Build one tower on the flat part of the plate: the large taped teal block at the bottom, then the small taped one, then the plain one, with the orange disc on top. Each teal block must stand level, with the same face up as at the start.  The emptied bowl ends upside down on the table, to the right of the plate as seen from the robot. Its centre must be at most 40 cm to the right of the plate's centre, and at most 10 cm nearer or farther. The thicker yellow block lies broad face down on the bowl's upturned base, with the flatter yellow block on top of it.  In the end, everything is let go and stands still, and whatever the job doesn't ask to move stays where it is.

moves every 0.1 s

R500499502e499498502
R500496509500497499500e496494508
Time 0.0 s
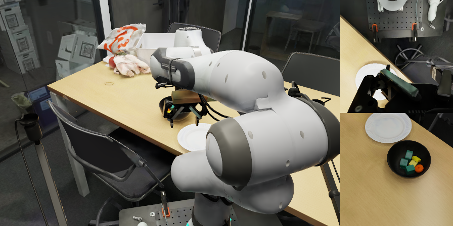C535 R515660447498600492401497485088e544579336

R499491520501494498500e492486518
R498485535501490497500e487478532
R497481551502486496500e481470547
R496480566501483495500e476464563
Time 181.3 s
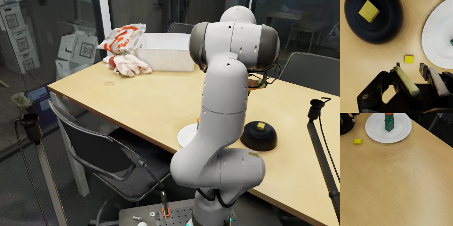C535 R574689519501600501403501477048e541570415

R484522514497511501500
R491524511498507500500
R494525509499505500500
R493523508500504500500
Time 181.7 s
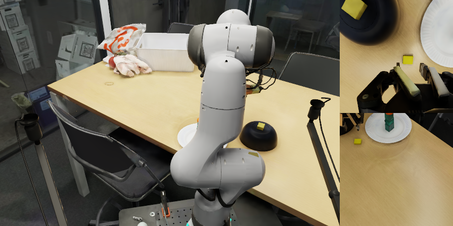C535 R573697521501600499402501482048e540572420

R492520508500503501500
R492514507500503501500
R493511505500503501500
R494509505
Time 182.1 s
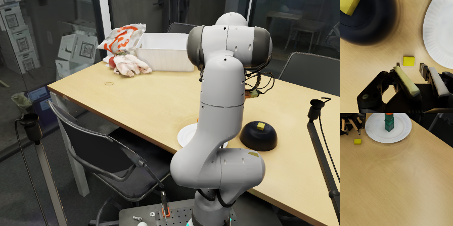C535 R572702521501600499402501482048e540574424

R494509504
R494509504
R494510503
R494508503
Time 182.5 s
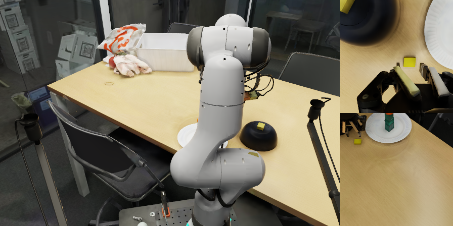C535 R572704522501600499402501483048e540575425

R494505503
R494502502
R494500502
R494499502
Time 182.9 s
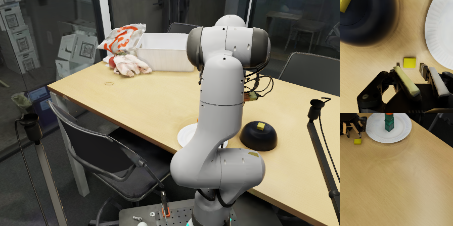C535 R572705522501600499401501483048e540575426

R495499502
R496499502
R498499501
hold
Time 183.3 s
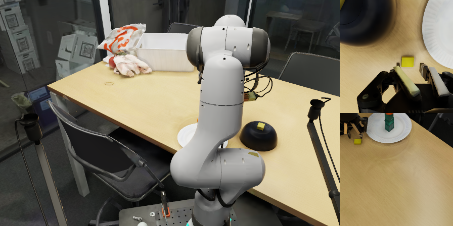C535 R571705522500600499401500484048e540575426

hold
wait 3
R500506500
R500512500499498500500
R500512500
